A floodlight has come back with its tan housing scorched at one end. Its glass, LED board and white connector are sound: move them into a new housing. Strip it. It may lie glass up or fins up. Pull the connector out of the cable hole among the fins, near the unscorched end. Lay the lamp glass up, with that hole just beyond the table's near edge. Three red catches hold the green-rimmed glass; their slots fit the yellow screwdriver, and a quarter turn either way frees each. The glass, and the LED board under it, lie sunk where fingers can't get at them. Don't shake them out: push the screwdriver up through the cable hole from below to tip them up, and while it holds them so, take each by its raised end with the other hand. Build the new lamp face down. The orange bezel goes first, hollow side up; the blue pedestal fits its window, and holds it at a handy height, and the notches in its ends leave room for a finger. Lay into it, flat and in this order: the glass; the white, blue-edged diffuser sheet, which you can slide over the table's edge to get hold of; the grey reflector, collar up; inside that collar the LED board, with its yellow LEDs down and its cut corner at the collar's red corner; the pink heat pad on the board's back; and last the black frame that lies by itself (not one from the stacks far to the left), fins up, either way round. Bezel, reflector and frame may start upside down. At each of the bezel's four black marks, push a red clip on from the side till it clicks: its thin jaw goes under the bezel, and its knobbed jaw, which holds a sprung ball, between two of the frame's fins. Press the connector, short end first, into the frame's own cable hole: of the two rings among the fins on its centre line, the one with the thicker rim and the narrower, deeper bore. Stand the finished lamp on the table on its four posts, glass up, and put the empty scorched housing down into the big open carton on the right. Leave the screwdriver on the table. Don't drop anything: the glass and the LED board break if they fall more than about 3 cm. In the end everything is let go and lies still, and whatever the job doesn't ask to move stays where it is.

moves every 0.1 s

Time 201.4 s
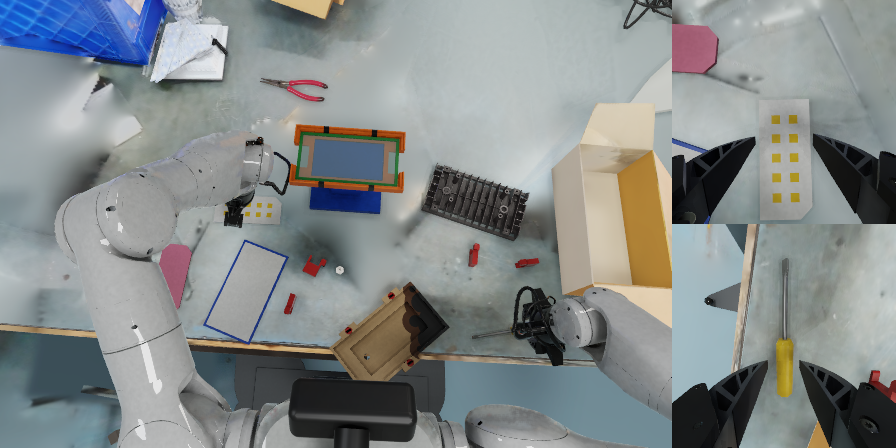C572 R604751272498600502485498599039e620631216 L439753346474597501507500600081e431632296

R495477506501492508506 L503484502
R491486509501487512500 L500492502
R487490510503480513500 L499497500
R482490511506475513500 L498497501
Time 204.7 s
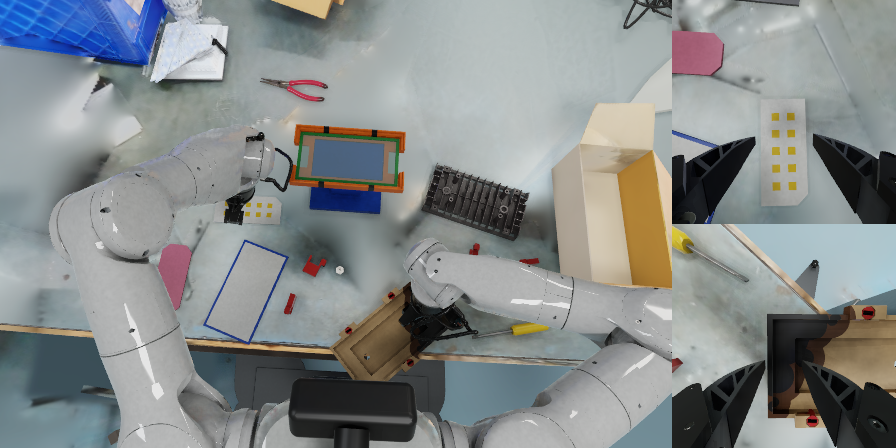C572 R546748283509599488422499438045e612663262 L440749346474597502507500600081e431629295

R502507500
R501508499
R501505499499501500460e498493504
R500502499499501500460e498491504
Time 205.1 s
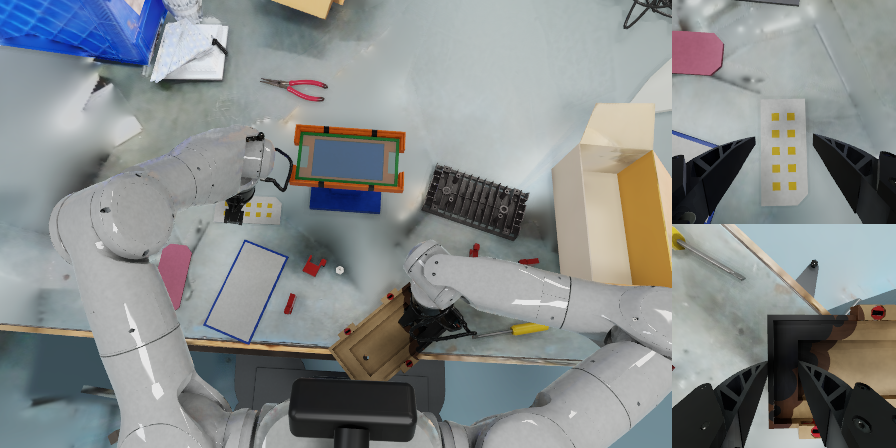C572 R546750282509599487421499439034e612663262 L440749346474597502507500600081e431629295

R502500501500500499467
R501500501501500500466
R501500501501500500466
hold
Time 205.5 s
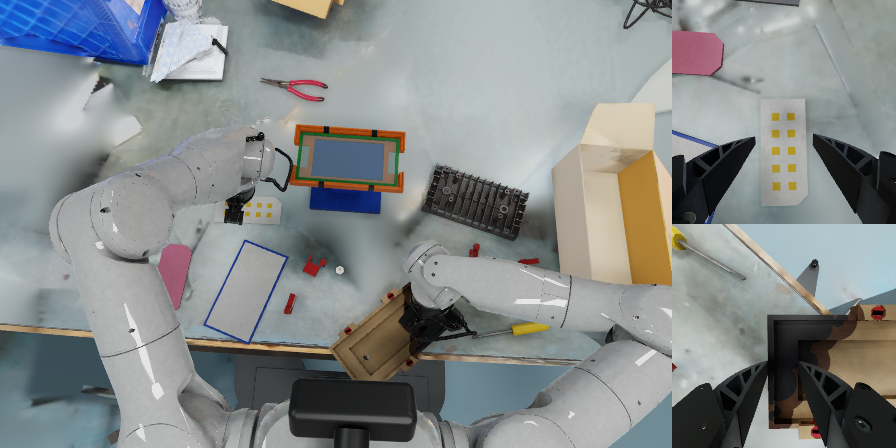C572 R546750282509599487421499439034e612662263 L440749346474597502507500600081e431629295

hold
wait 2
R500494501 L502501497501497497500
R500487500 L504501495502494494500
R499477502498503500490 L508501492504489489500
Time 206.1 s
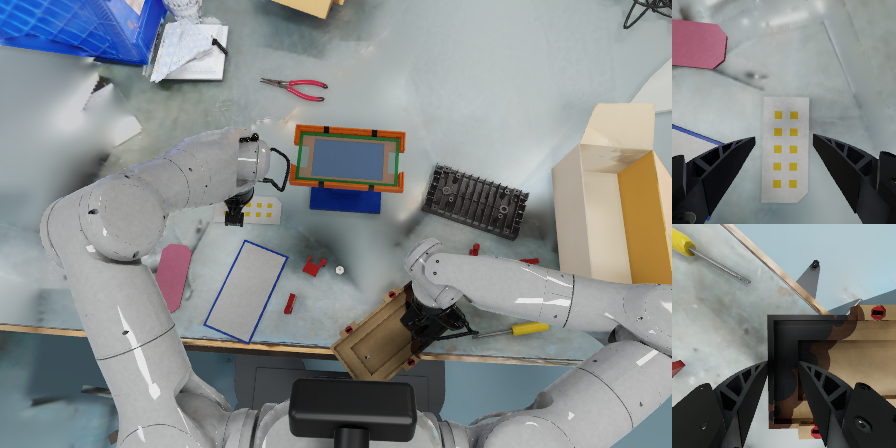C572 R547747282510599487421500439034e611659264 L441750345480598502500498600081e427629293

R499470504496505499490e494465509 L512500490505486486500
R499474513494511497490e485459518 L514500485505480484500
R500480518491515495490 L516500483506475483500
R500483522489519494490 L518500481505472485500
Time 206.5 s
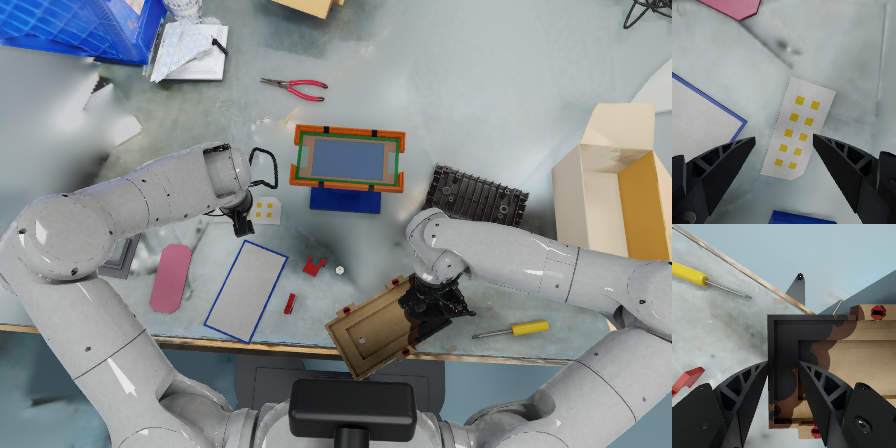C572 R547738286510596473411497454034e606646269 L446750339499600507469493595081e412631287

R500482525488521494490 L518500480504471487500
R502481526490523492490e468464519 L519501480502470491500
R503481526492523491490e466462516 L518503478499469494500
R507480526496523490490 L520503478496470497500e497507500
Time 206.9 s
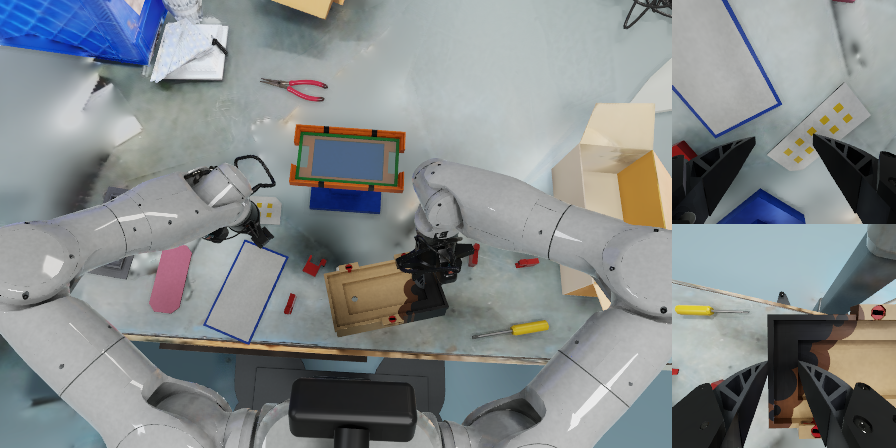C572 R548731294508590457402500481034e596635276 L452750333506599511434495575081e402636281

R510481526498524489490 L518503478494471499500e507499507
R513482524501524489490 L515501483494476501500
R515482524504523489490e482473499 L512500486493480503500
R520482522507522489490e486469493 L510500491495487503500
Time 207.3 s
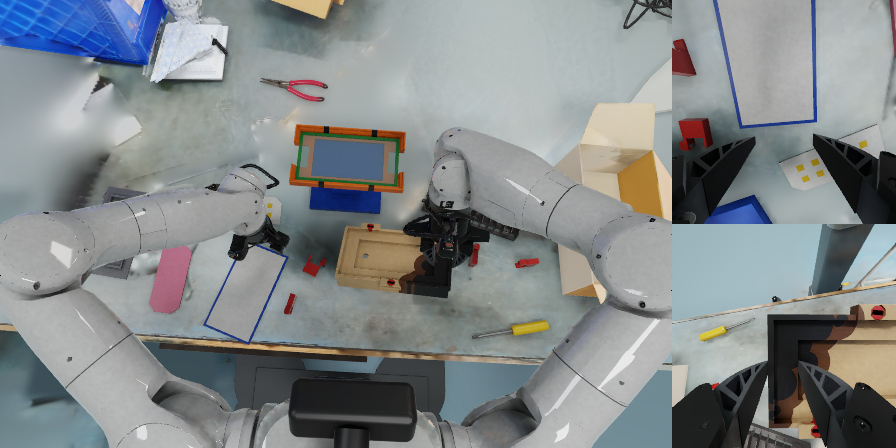C572 R555723304507589455404518520034e590626277 L457750324501600502410500544081e406635284

R525482522510521487490 L508500496497491502500
R531483519512520488490 L504500498498495501500
R534483518513519489490
R541483516515519490490e506475476
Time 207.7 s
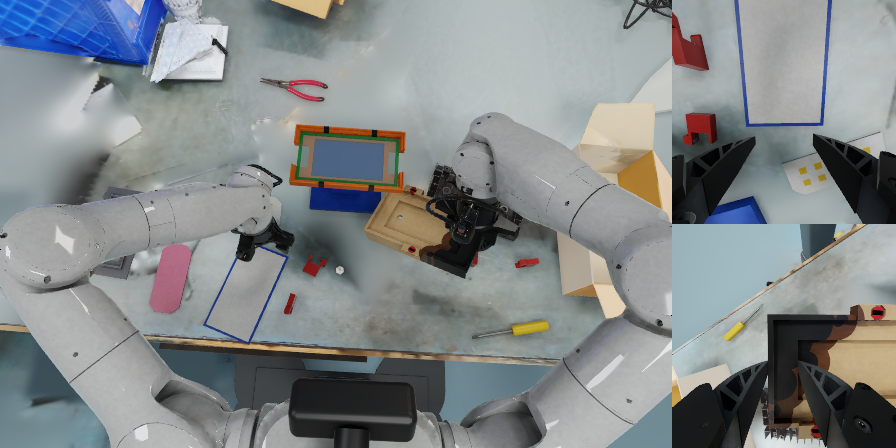C572 R569717311513594467418529550034e591617270 L459750323500600500408500539081e409635286

R545483514515518491490e507474473
R554483511514518492490
R555486508513518494490
R556490505511519498490
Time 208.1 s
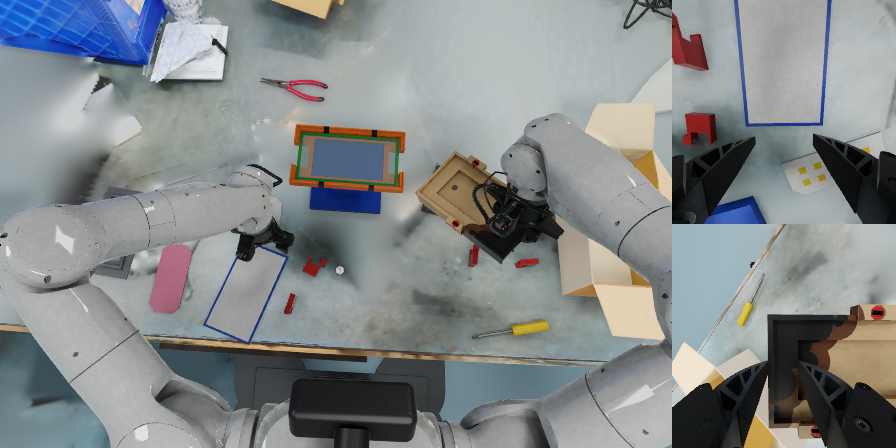C572 R591711315518597481438526574034e597611259 L459750323500600500408500538081e409634286

R555492504510519500490
R557495503509520502490 Le504495501
R557497502509520505490 Le504494501
R558501501508521507490
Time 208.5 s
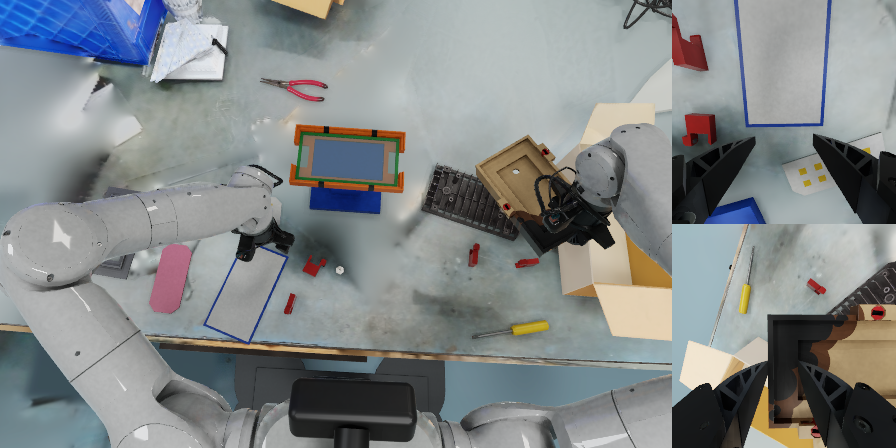C572 R611710314512598488457516589034e606614249 L459751323499600499408500539081e410634286

R558503500507522508490e518515485
R557505499505523510490e515518491
R559505499505523510490
R555507498505522510490
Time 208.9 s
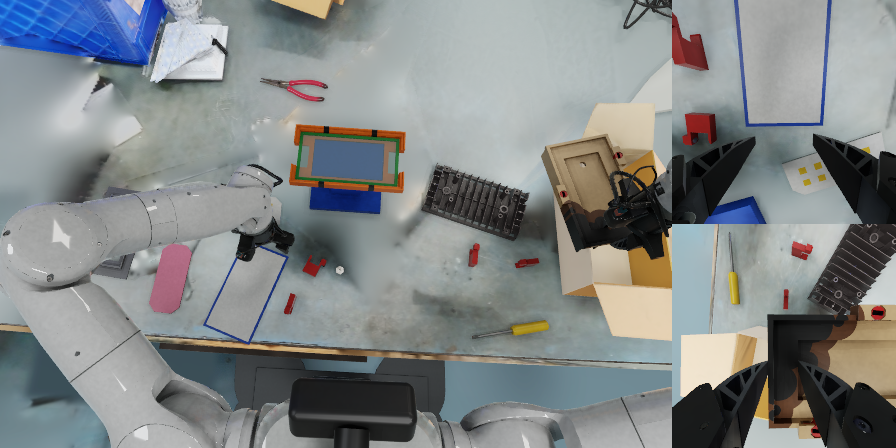C572 R637712312495600495489504599034e613623245 L459750323500600500408500538081e410633286

R549507498504520510490
R536505500503515508490
R527503501503511505490
R512500503502505502490
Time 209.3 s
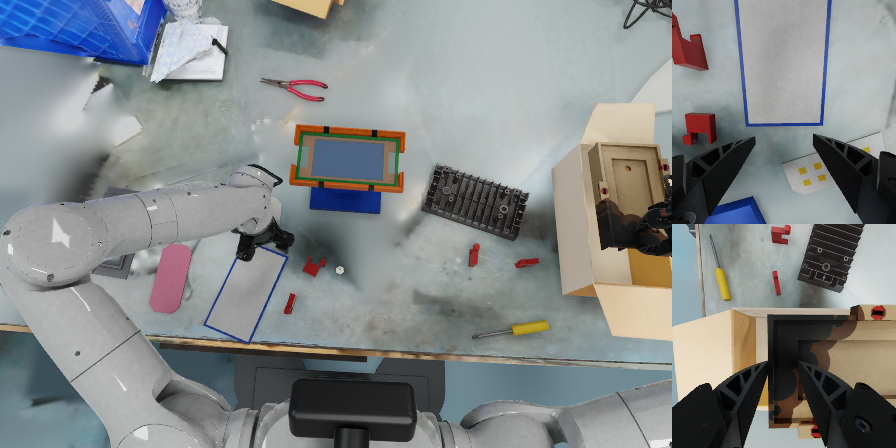C572 R650715310485599500508501600034e616630247 L459750323499600500408500538081e410633286

R504499503e498498503
R498498504
R499498503
R499498503
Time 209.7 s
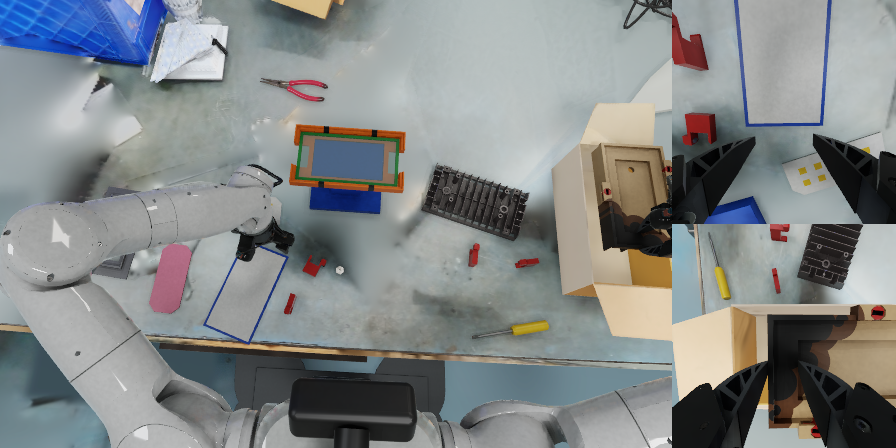C572 R651715310485599500508502600034e616630248 L459750323499600500408500539081e410633286

R499497504
R499498503
R499499502
hold
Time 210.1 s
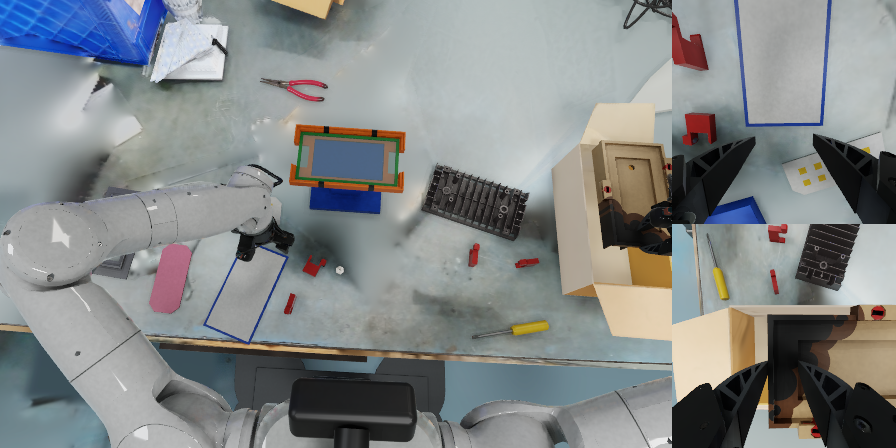C572 R651714311485599501508500600034e616630248 L459750323499600500408500538081e410633286

hold
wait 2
R499505501
R499511501501500501490
R499517500
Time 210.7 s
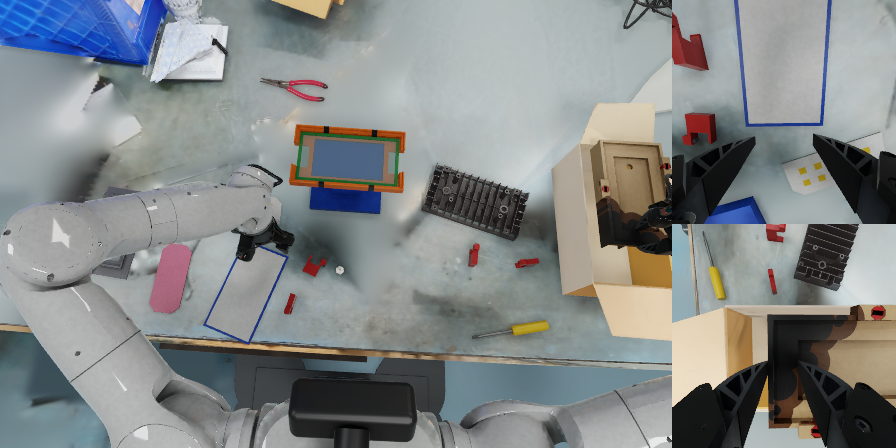C572 R650717312485599502508499600034e616631248 L459750323499600500408500538081e410633286

R499519499
R499526498
R499531498
R500536497
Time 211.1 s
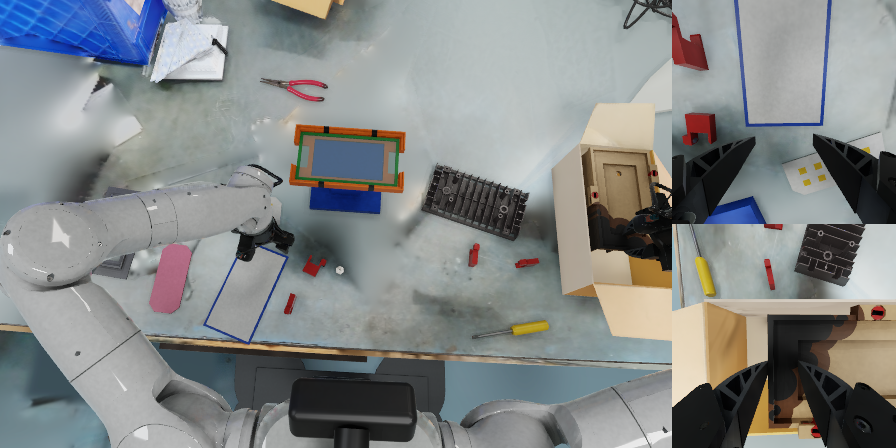C572 R650727312484599502508499600034e616635250 L459750323499600500408500538081e410633286

R500536498
R501536498
R500536499
R501532498
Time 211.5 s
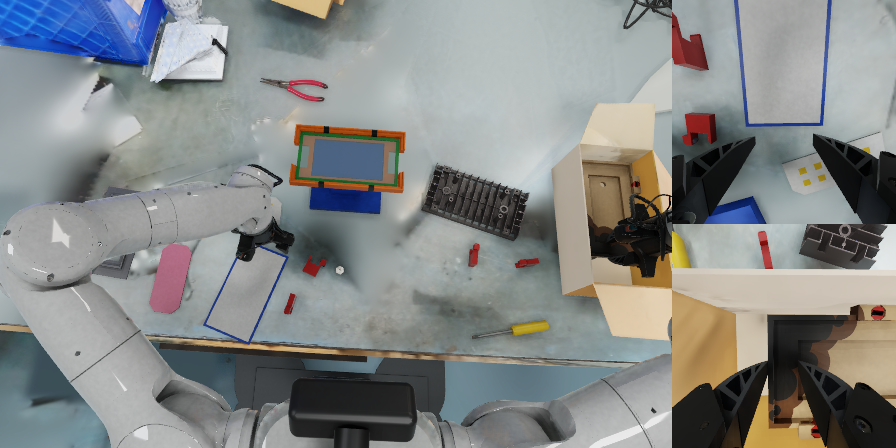C572 R650741312484599502508499600034e616641255 L459750323500600500408500538081e410633286

R501528498
R501519499
R500513499
R501509500
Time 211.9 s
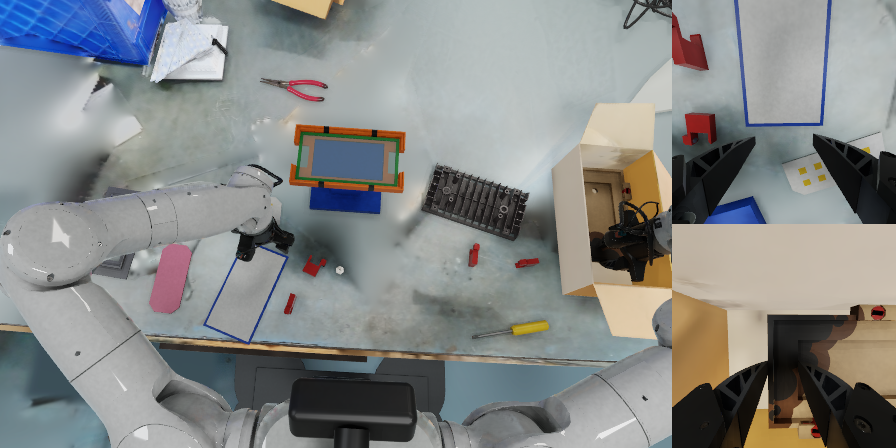C572 R650748311484599502508500600034e615645257 L459750323500600500408500538081e410633286

R501509500
R501505500500500500514
R501502500500500500510
R501501499500500500509
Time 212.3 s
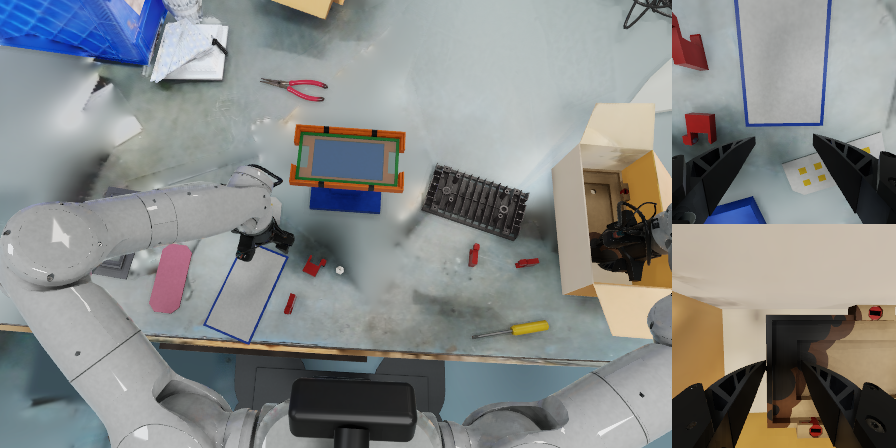C572 R650750312484599502508499600043e615646258 L459750323500600500408500538081e410633286

R500502498
R500502498
R501502497
R501501497
hold
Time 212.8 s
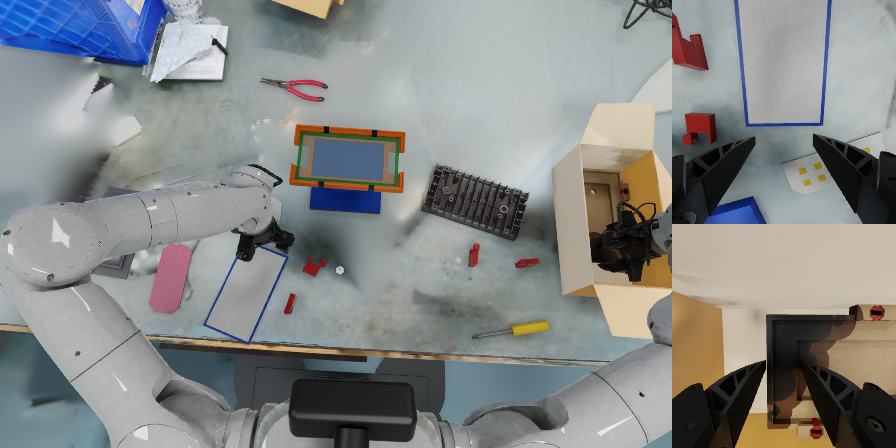C572 R650750312484599502508499600043e615646258 L459750323500600500408500538081e410633286

hold
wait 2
R500492500 L499508500
R500484500 L499515500
R500475501 L499517498
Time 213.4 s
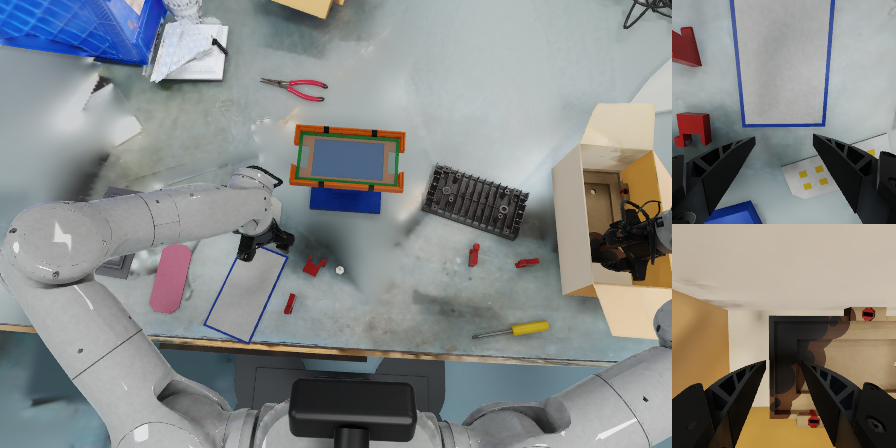C572 R650746311484599502508499600043e615643256 L459753323500600500408500538081e411635287

R500471500 L499514498
R500459501 L499510498
R500450501 L498508497
R500448503 L497504493
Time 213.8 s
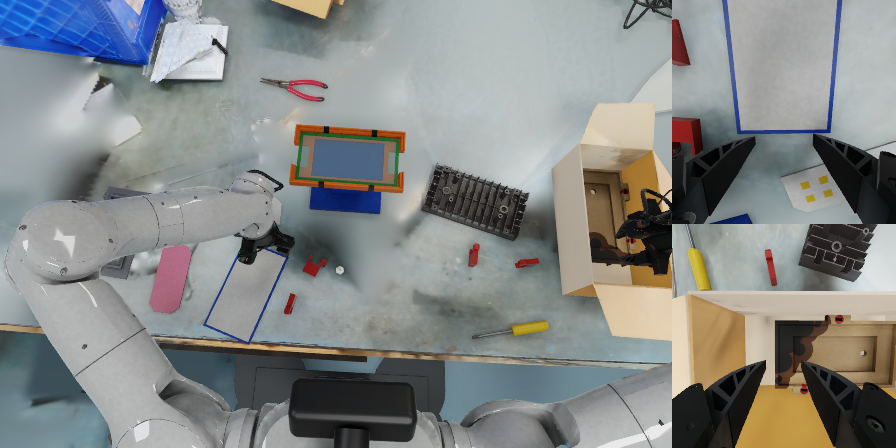C572 R650729311484599501508500600043e616636251 L459757323500600500408500538081e411637288

R500452502 L496502489
R500464501 L493501482
R500474502 L491500478
R499487501 L491500478e480504485
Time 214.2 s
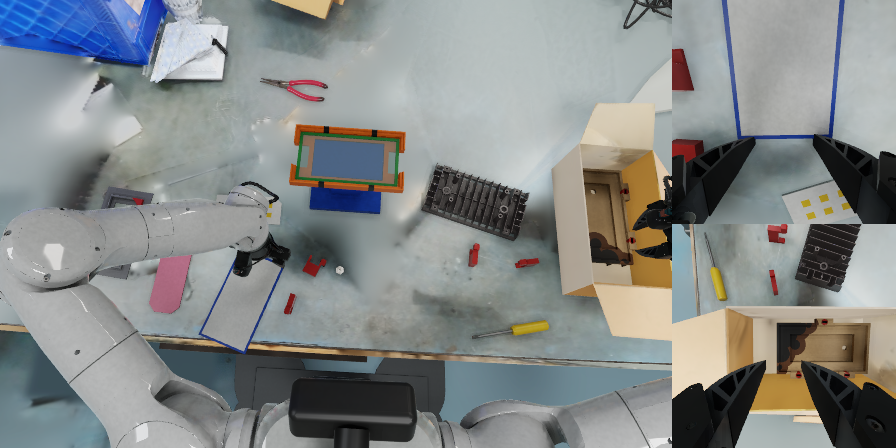C572 R650716311484599502508500600043e616631247 L456757317500600500408500538081e408637286

R500495502 L492499481e481505485
L496500488
L498501494
L499500500
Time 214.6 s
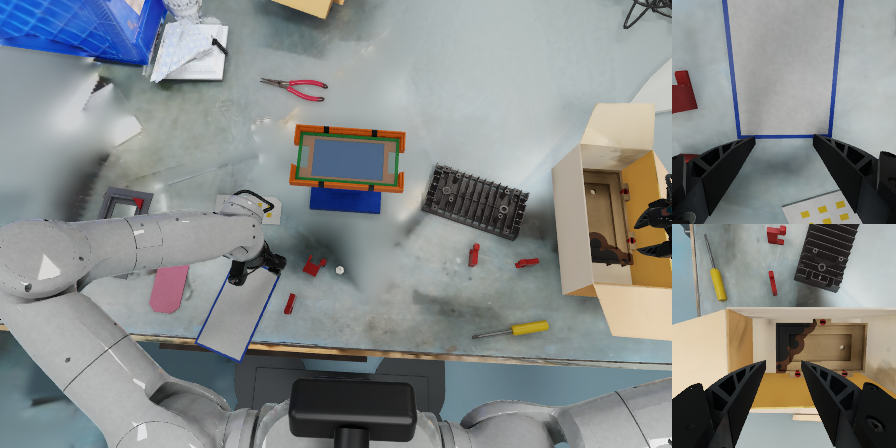C572 R650715311484599502508499600043e616631247 L454757312500600500408500538081e403638282

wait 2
L500491502
L501482503
L502477501499497498460
L503477498498494496460
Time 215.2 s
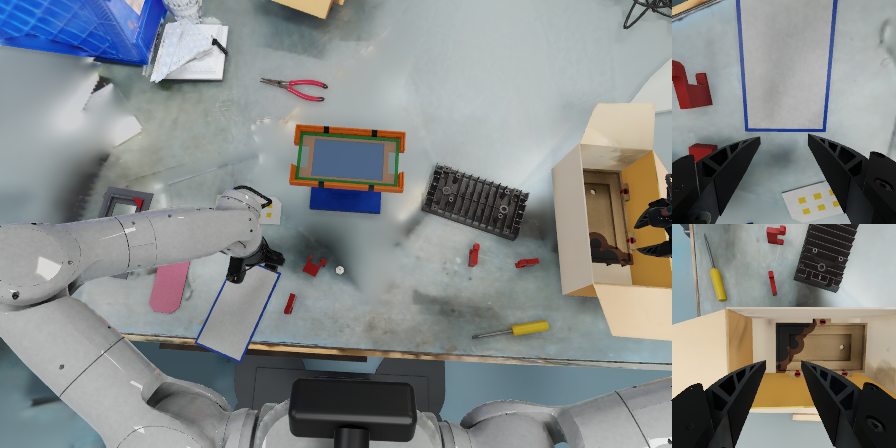C572 R650715312484599502508499600043e616631247 L454752312500600498407501537069e402635280

L503485492496487494460
L503493488494481492463
L502498482491476489476e478514478
L503498479489472487489e474519471
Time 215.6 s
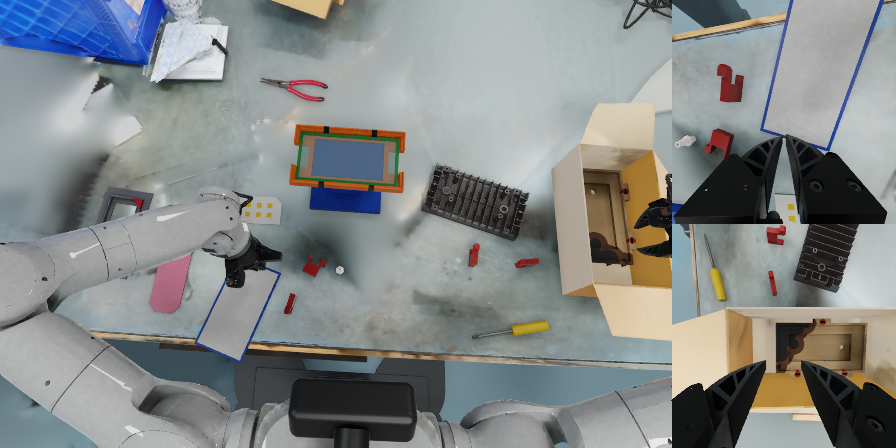C572 R650715312484599502508499600043e616631247 L456748306516598489402516507014e395637272

L505498478488469486500
L505498477488469486500
L504497477488470486500
L504496477487470485500
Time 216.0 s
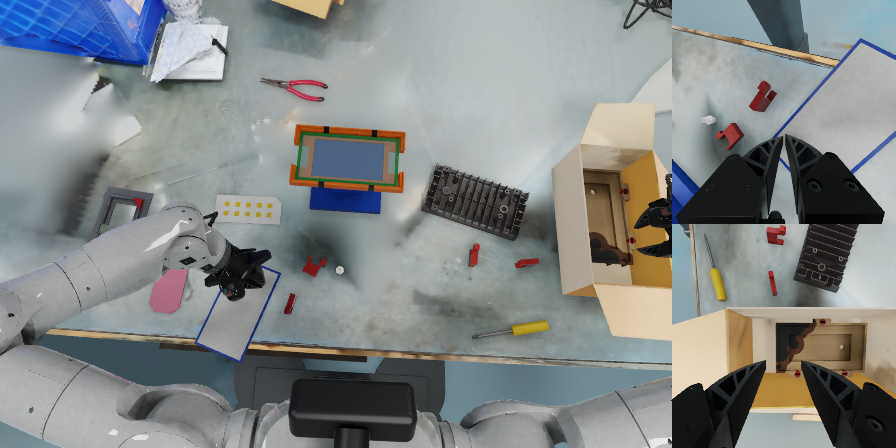C572 R650715312484599502508499600043e616631247 L458747296540590484414532461013e385644258

L504496478486470485500e481529450
L503496478486470485500e485531447
L504496477484471484500
L504495477483472483500
